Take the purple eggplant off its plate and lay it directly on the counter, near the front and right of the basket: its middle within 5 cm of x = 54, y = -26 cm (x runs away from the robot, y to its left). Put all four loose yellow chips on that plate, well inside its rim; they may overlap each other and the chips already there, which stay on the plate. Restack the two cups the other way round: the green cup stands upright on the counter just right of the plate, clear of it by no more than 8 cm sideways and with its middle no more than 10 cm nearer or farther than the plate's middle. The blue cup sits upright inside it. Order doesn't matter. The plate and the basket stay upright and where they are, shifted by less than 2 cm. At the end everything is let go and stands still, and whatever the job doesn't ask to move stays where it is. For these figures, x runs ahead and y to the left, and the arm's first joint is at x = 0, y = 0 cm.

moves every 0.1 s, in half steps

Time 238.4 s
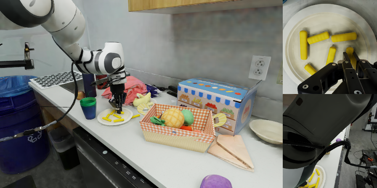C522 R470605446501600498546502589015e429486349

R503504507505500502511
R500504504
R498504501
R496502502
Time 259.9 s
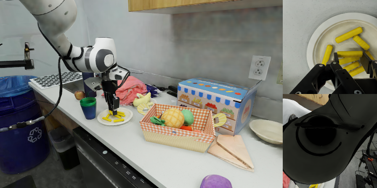C522 R463600434500600499448501585045e429474338

R511526504
R512518506
R512516507504502500514
R512514507504502500511
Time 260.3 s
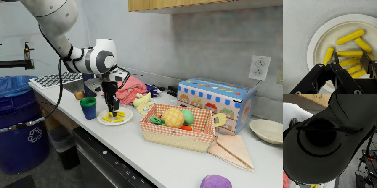C522 R463601434500600498447501585048e429474339

R512514507504502500511
R512514507504504500505
R511514508
R507512506
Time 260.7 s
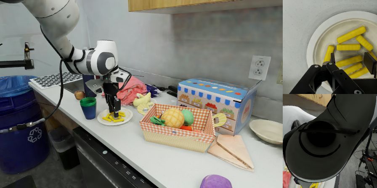C522 R464602434500600500448500585056e430475339

R503508505
R500502504
R499498503
R499496503
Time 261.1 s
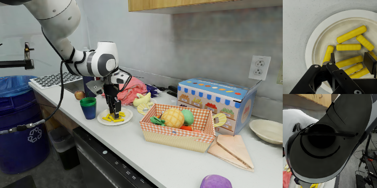C522 R465603435499600500448499586056e430476339

R501496502
hold
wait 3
R499480498
R498460496
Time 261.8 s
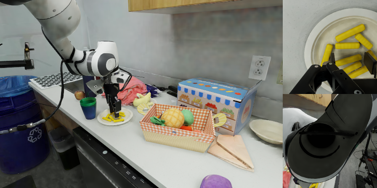C522 R465602436500600501448499586056e430475339

R490424494
R482392486498500501500
R451364477503498505474
R424348465508498507474
